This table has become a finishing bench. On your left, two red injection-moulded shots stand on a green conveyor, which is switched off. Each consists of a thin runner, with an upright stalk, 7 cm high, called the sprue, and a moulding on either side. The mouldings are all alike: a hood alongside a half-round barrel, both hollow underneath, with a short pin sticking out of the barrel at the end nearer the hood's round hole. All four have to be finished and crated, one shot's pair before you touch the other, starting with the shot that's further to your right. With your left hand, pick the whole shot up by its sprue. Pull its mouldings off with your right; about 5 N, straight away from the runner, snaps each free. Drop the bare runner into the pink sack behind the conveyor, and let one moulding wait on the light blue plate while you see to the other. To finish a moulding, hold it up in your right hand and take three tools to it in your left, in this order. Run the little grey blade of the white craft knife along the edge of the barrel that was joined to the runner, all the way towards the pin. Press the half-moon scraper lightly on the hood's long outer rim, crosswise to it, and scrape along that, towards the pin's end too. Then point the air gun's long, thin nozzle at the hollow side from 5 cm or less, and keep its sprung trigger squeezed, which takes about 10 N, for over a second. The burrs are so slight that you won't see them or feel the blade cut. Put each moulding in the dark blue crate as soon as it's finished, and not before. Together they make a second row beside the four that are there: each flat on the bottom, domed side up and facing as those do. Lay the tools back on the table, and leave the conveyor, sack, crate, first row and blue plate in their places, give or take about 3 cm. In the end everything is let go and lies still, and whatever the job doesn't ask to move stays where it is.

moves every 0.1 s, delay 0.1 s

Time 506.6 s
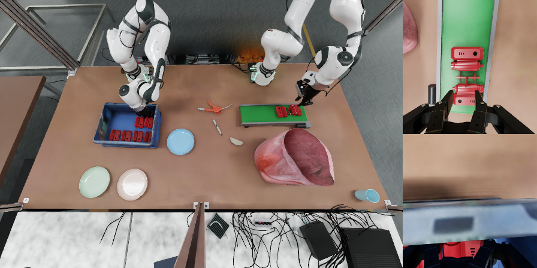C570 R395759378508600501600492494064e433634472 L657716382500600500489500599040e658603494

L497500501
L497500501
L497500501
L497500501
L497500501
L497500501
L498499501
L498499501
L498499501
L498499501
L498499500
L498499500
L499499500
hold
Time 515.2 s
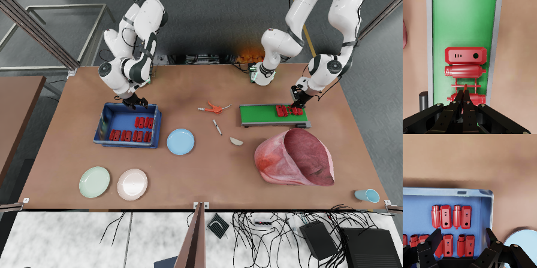C570 R395717374508600501600492504080e426629486 L655726383501600501491499600005e658601487

R500485501499468501500 L446446491499503502496
R502484502500464501500 L432449489499504502496
R504484502500462501500 L420457488500505502496
R505484501500461501500 L413464486501506501496
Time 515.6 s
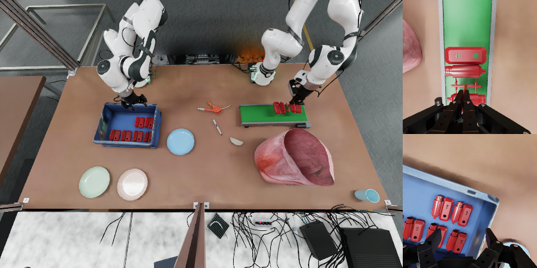C570 R395713374507600501591494540080e425627488 L638709379500600499497501600005e661603491

R506484499500461500500e478473500 L411471485502506501496
R506485498500461500500e476470499 L411475484502505500496
R507485497500460500500 L412480483503505499496
R508486497501460499500 L414484480503505498496
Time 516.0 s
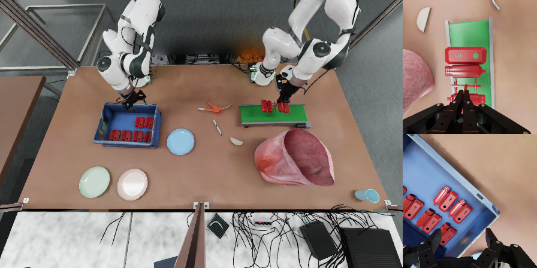C570 R396710375504600501568496573080e421623490 L611699375497600497505503600005e661601483

R508486496500460499500 L413488478504505497496
R507486495500461500500 L412490476503504496496
R507485495500461500500 L410493474503504495496
R507485495500460501500e473474497 L408494473502504495496e418477448
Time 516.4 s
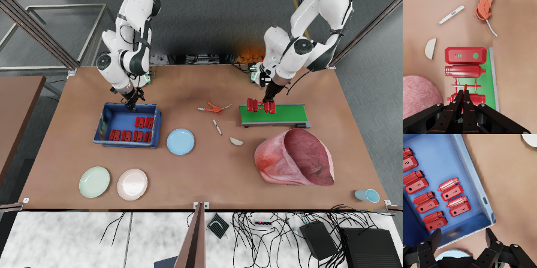C570 R397707374504600502533497594080e415617491 L585693371496600499513502599005e652596470

R508485495499460500500e472474497 L407496472502505496496
R509485495499460500500 L406497471502505496496
R509486495500460500500 L405499471501505496496
R508486494500461500500 L404500471501506496496
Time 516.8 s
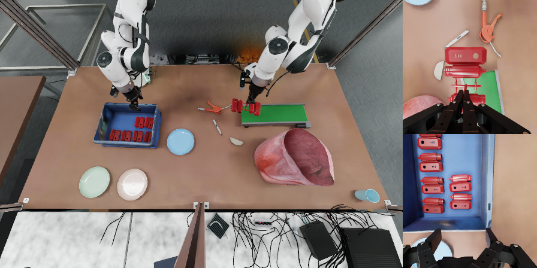C570 R399704374502600501497499600080e409613491 L562689367497600499517502598005e636592460

R508486493499461500500 L404501472502507496496
R508486493499461500500 L404502473502508496496
R507487493499464500500e474480493 L406503473502508497496
R507487494499467501500e475481492 L407504474502508497496
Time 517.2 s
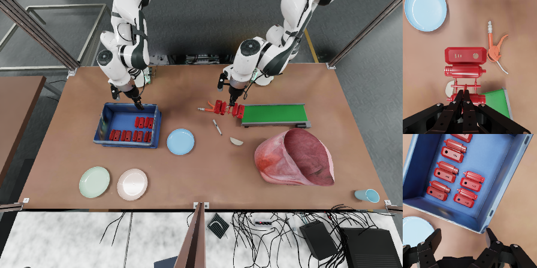C570 R401702373501600500454501589080e403608492 L532685361497600499525502597005e613593451

R506489494500475500500 L420507477502507497496
R505491494500482500500 L432509480501506497496
R502493494501490500500 L453511485501504497496
R500493494501494501500 L470511489502502498496
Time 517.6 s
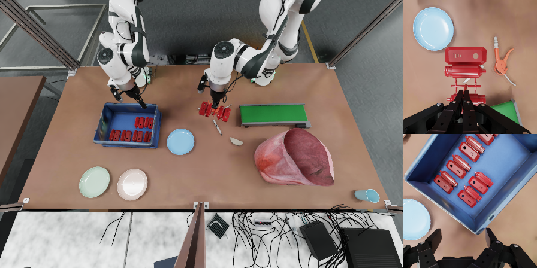C570 R403701373502600500436501577080e399605491 L513684356499600498530502595005e596598445

R499493494500497501500 L482511493502502499496
R499492494 L488510496
R499492494 L491511497
R500494495 L492512497
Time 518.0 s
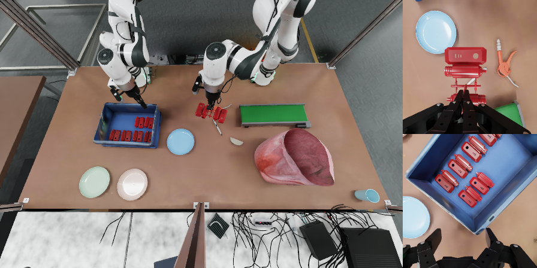C570 R403700372501600499435501576080e398604491 L510683355500600498530502595005e592600444

R500496497 L492513498
L493512497
L494509497
L496505498
